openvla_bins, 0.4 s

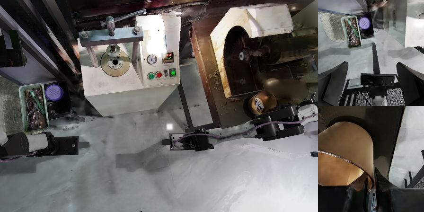R 528 40 1100, -18 1 98, 17 99 2, 7. L -475 -149 701, -15 -32 94, 99 -5 14, 87. Camera 1027, 14 -16 -98

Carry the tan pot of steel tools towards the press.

131 126 106 128 128 128 0 128 128 128 128 128 128 255
